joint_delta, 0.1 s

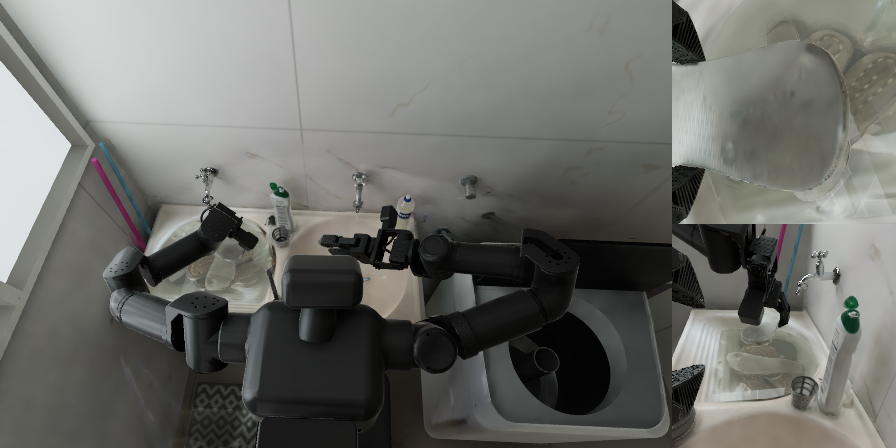R joints 64 -112 -48 -145 -161 -3 -12, 325 9 308, 26 81 -53, -5 -54 -84, 51. L joints -49 63 -72 -103 -47 24 -87, 433 424 84, 8 44 -90, -93 35 9, 77. Camera -196 -38 1363, 49 1 -87, 4 -100 1

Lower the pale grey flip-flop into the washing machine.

R507486495495496475505501 L502509524433534542483459
